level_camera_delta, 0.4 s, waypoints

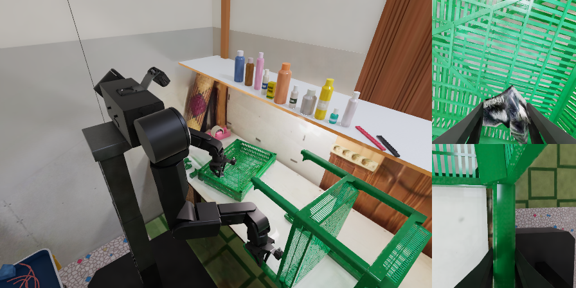R 178 883 467, 12 92 -38, -80 -14 -58, 22. L 23 847 952, 15 99 -7, -39 -1 -92, 50. Camera 900, 0 56 83, 100 0 0

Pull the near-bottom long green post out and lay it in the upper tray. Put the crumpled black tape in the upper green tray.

R500500500500500500497 L498500504501499501497
